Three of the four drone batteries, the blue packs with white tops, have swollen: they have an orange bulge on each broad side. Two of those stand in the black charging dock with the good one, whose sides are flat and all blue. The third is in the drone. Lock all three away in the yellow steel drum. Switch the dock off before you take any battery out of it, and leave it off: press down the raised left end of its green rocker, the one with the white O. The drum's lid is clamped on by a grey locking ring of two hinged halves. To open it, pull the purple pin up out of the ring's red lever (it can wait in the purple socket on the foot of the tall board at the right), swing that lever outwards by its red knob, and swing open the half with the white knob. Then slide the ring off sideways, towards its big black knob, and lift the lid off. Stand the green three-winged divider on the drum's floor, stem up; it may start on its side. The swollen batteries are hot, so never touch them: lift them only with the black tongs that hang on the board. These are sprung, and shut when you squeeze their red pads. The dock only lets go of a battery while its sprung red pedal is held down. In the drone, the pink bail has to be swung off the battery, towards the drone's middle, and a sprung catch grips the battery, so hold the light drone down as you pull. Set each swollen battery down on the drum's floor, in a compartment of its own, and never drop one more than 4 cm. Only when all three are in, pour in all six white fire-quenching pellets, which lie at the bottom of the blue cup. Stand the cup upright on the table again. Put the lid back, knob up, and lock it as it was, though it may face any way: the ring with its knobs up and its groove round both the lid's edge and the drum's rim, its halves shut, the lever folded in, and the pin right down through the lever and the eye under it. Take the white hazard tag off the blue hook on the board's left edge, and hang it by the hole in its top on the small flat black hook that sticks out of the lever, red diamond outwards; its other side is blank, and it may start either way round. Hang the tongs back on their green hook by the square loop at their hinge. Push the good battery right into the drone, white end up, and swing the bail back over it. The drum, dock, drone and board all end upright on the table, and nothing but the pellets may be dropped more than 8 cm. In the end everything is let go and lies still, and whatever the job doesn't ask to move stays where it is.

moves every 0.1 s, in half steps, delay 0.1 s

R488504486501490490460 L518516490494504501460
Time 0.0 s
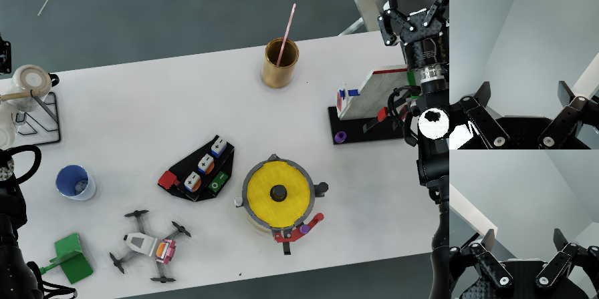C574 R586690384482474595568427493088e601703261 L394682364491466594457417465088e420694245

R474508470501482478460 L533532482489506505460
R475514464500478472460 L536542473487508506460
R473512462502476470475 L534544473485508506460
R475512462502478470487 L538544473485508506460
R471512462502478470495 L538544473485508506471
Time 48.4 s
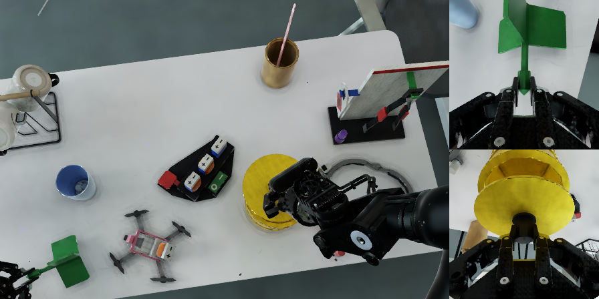C574 R530757303473586544415500448028e578648268 L395788258531586541464470588017e393678206

R471468559 L504468515514520526490
R471470559504504503490 L503474510512520528490
R475472561 L504474513512522528490
R477474559 L505474511512520526490
R483478562502502500490 L506474511512520526490
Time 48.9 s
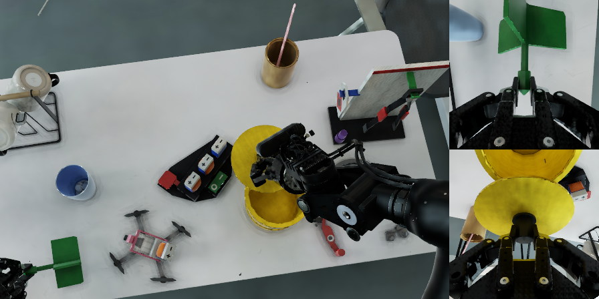C574 R524751318474585545414500450028e574647268 L395781260516587546492455589017e392669200

R485480562 L505474509512522526490
R491490563502504500490 L506474511512522526490
R499498564 L505478511510520528490
R507508562 L510478512510520526490
R518514559502504500490 L510478512512522526490
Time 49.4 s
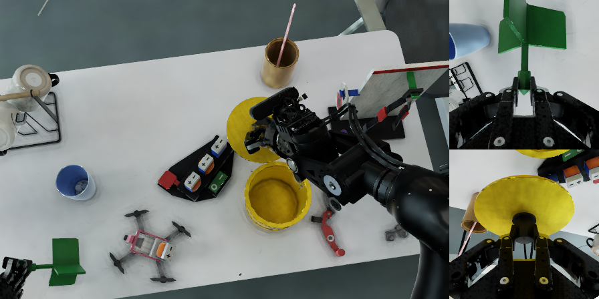C574 R522749333475585546413500451028e570652270 L396776262504585552523449583017e393666196

R523528548 L510482512512522526490
R525538540500504500490 L512484512510520526490
R527550522 L514488514510522528490
R527554510 L516490514510522528490
R528556502500502502490e519542509 L520494513510522526490
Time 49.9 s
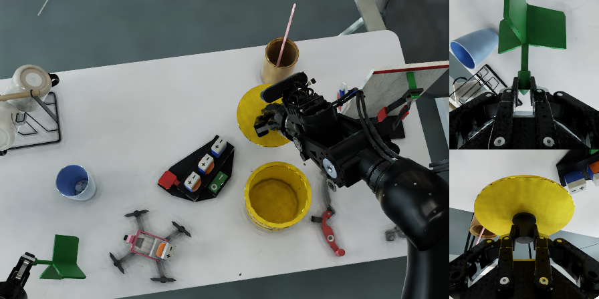C574 R529758343476585547411501454028e570662273 L398771265493579561553451570017e393665196

R528554502e519542507 L520498513508522525490
R530554502500506502490 L520500513508522525490
R528552500 L522500515510522526490
R529554498 L522504513508522525490
R529554498502502500490 L522504515508524525490
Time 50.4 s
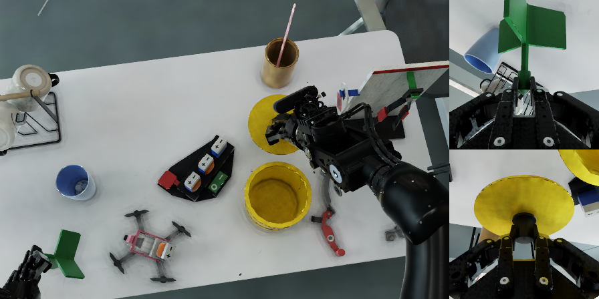C574 R536773342476585547410500455028e573673275 L402770269486569571577462552017e392669200

R524556499 L522502515508522525490
R516556500 L520504515508522527490e496540487
R510550499500502500490 L516512504506520527490
R504544501 L511522492503518525490
R499536504 L516514500506520525490
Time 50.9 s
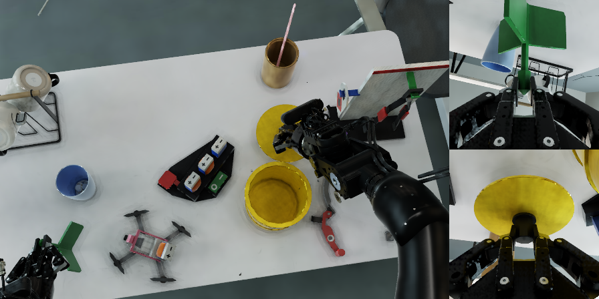C574 R541787341477585547410500457028e573684274 L407769275486558580593481530017e392677201

R498532502 L515508506508520527490
R500526502 L512520502505516521490
R500522502 L511526506504512515490
R500518502 L506526503503506508490
R500516502 L504524501
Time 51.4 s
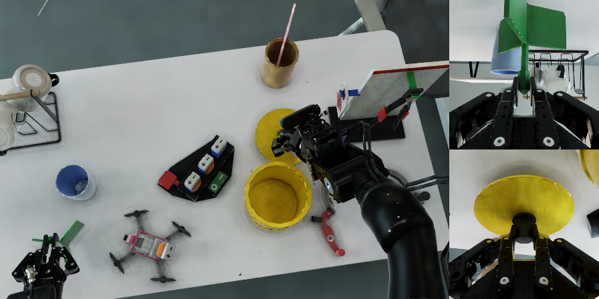C574 R541794342477585548410500457028e571692273 L410772277487550586599499515017e393685200

R500512502e505522495 L503524496
R500510502e505520495 L504520499e503522480
R503510505 L504516501e503522476
R503510505 L500524488
R498510502 L501522492
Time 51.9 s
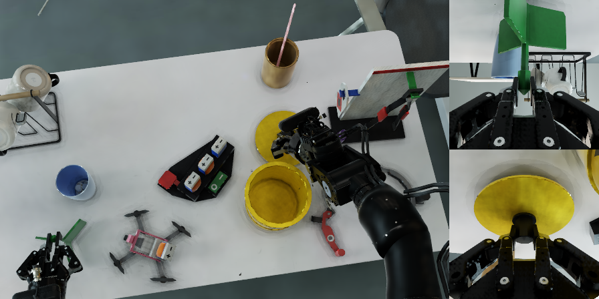C574 R541798342477585548410500457028e570697272 L410776277487549586599499515017e394691198

R498512502 L502516500
R499506504 L502510502e504514486
L502504500e502510484
L501508492
L503506496
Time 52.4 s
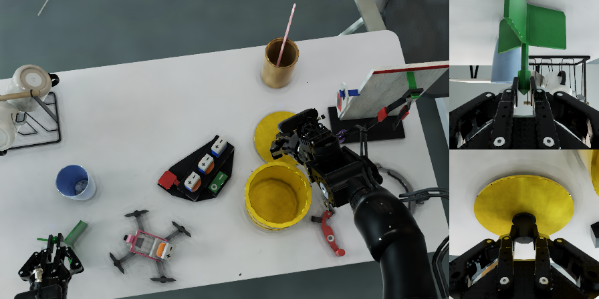C574 R541800342477585548410500457027e569699271 L410778277487550586599499515017e394693196

hold
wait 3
L500500500500502500519
L500500500500502500519
L498500500500500502515
Le502504488
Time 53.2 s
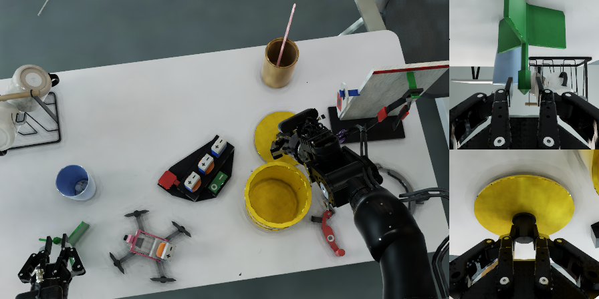C574 R541800342477585548410500457027e569699271 L410779277488550586599499514034e394693195

L502500498494514501500e496486485
L505506493486526500500
L488498500485530504500
L489494505487534504500
L489494505487534506500
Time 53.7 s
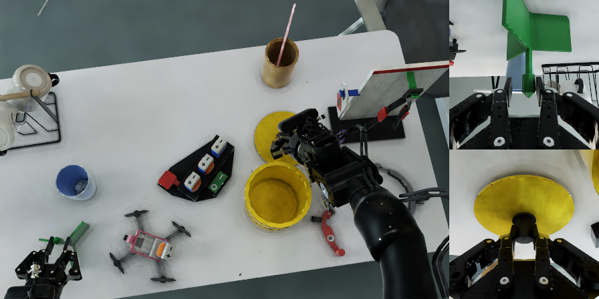C574 R541800342477585548410500457027e569699271 L412780275505558581600499495035e393688194

L491494505485534506500
L493494507487532504500
L489494508489530505500
L493494509493518505500
L490492511
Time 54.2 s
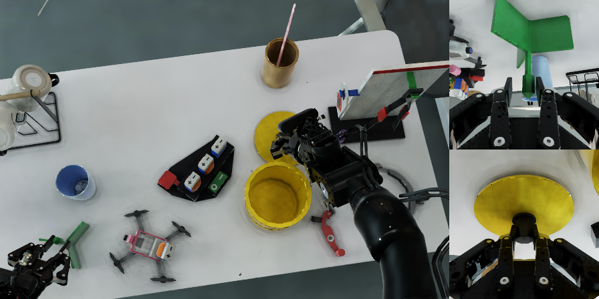C574 R541800342477585548410500457027e569699271 L412780275526568569594499466035e392683196

L497496504
hold
hold
hold
hold
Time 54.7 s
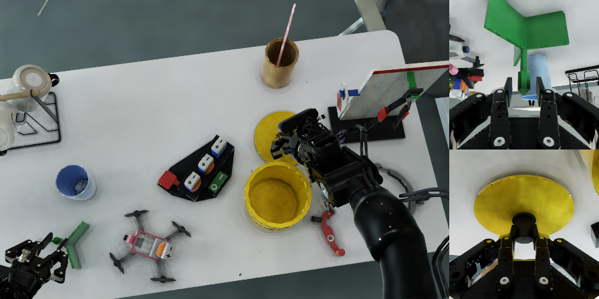C574 R541800342477585548410500457027e569699271 L411779276525568568594500465035e392682197

hold
R500500500500500500540 L500500500500500500465
R500500500500500500540 L500500500500500500465
R500500498500500500540 L500500500500500500478
R498500498500500500520 L500500500500500500484
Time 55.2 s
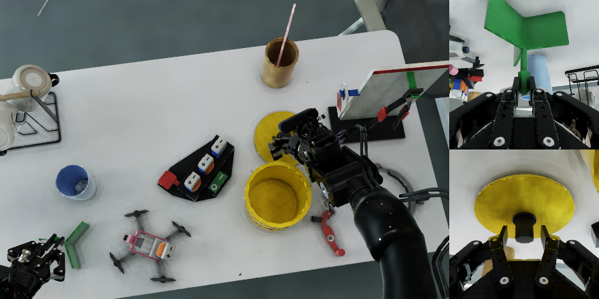C574 R541800342477585548410500457060e569699271 L411780276525568568594500465017e392682197

R500500500500500500507 L500500500500500500484
L500500500500500500484
hold
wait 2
R500488498
R500472498
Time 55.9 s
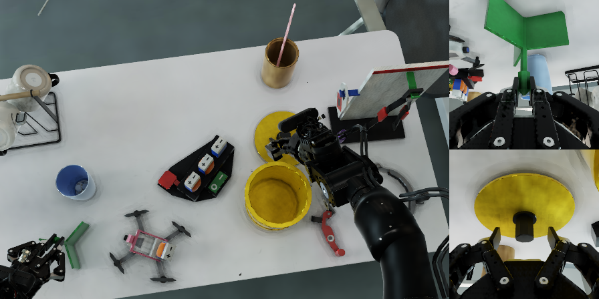C574 R541799342477585548410500457073e570698271 L411780276525568568594500465017e392682196

R501454506 L502474500
R503450507 L502448502
R510444503502504500500 L515434510502502500490
R516438502502508500500 L533434511502506500490
R522432501502512500500 L549446513502510500490
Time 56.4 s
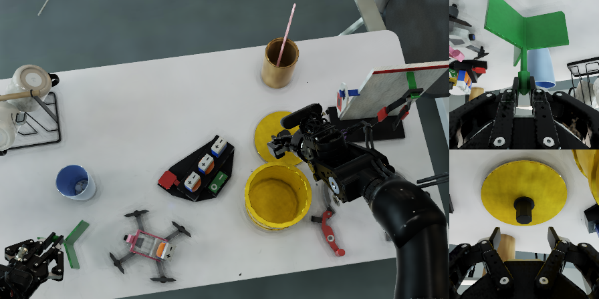C574 R541789341478585548409500458073e575686274 L414770276527569567593499464017e392676194

R526430502502512500500 L552456516502512500490
R528430500500512500500 L558462516502512500490
R528430500502512500500 L558462516502510500490
R528430500502512500500e544450488 L561462515502512500490
R533432499502512502500e545454484 L558462516502512500490
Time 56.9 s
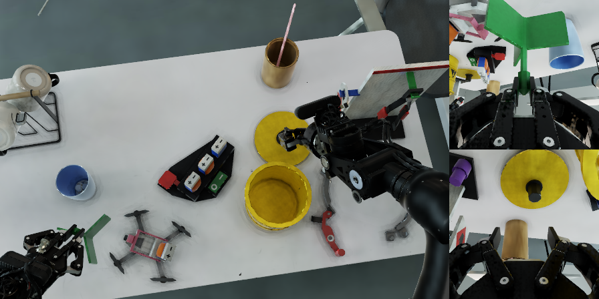C574 R548772340484585550405501468073e583671273 L429760278533569564589500455016e392671194

R539438497500510502500 L558462516502512500490
R543442496500510500500 L562462517502512498490
R541452496502510500500 L564462517502512498490
R541464494502508500500 L562462515502512498490
R541474494500506500500 L564460515502512498490
